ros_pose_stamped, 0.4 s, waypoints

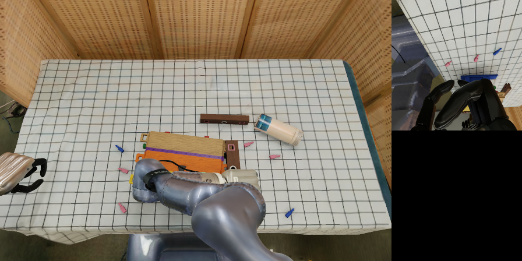R 326 -144 163, 50 6 -86, 6 -100 -4, 40, tips -23 97 113, -40 130 136, -40 85 90, -52 87 72, -66 87 59. L 319 406 203, -7 -49 -87, 99 -17 1, 6, tips 13 99 102, 38 109 132, 33 85 81, 45 87 64, 61 89 53. Camera 204 -32 850, 37 1 -93, 1 -100 -1
right_pose: {position: {x: 0.3256, y: -0.1443, z: 0.1625}, orientation: {x: -0.965, y: -0.023, z: -0.262, w: 0.025}}
right_gripper: {position: 0.0401}
right_thumb: {thumb_x: -0.0234, thumb_y: 0.0968, thumb_z: 0.1134}
right_index: {index_x: -0.0403, index_y: 0.1302, index_z: 0.1364}
right_middle: {middle_x: -0.0403, middle_y: 0.0852, middle_z: 0.0896}
right_ring: {ring_x: -0.0516, ring_y: 0.0865, ring_z: 0.0723}
right_little: {little_x: -0.0660, little_y: 0.0870, little_z: 0.0592}
left_pose: {position: {x: 0.3186, y: 0.4055, z: 0.2027}, orientation: {x: 0.739, y: 0.623, z: -0.192, w: 0.169}}
left_gripper: {position: 0.0063}
left_thumb: {thumb_x: 0.0128, thumb_y: 0.0985, thumb_z: 0.1024}
left_index: {index_x: 0.0381, index_y: 0.1088, index_z: 0.1316}
left_middle: {middle_x: 0.0331, middle_y: 0.0850, middle_z: 0.0815}
left_ring: {ring_x: 0.0446, ring_y: 0.0868, ring_z: 0.0641}
left_little: {little_x: 0.0606, little_y: 0.0886, little_z: 0.0533}

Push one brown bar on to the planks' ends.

right_pose: {position: {x: 0.3249, y: -0.1436, z: 0.1663}, orientation: {x: -0.965, y: -0.026, z: -0.262, w: 0.022}}
right_gripper: {position: 0.0488}
right_thumb: {thumb_x: -0.0234, thumb_y: 0.0968, thumb_z: 0.1135}
right_index: {index_x: -0.0404, index_y: 0.1285, index_z: 0.1361}
left_pose: {position: {x: 0.3186, y: 0.4053, z: 0.2027}, orientation: {x: 0.740, y: 0.621, z: -0.191, w: 0.173}}
left_gripper: {position: 0.0040}
left_thumb: {thumb_x: 0.0129, thumb_y: 0.0984, thumb_z: 0.1027}
left_index: {index_x: 0.0382, index_y: 0.1093, index_z: 0.1318}
left_ring: {ring_x: 0.0445, ring_y: 0.0868, ring_z: 0.0640}
